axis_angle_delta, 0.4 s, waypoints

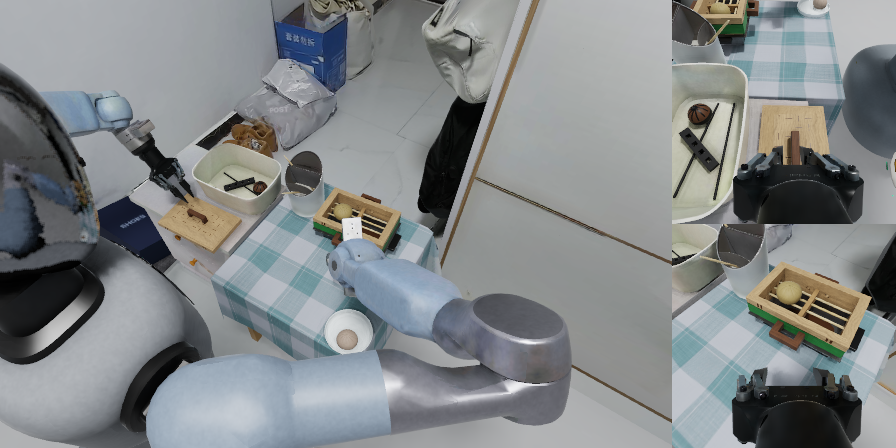R 495 -102 119, 48 33 -81, 58 -82 1, 64. L 443 403 112, 2 -57 -82, -100 -3 0, 24. Camera -26 -387 1001, 53 33 -78, 52 -86 0

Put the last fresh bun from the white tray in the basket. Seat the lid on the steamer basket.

right position: -5.4 -2.8 -1.1; rotation: 0.07 0.87 0.48 0.8; gripper: 6.5
left position: -0.8 0.0 -0.6; rotation: -0.34 0.91 -0.25 0.4; gripper: 2.4
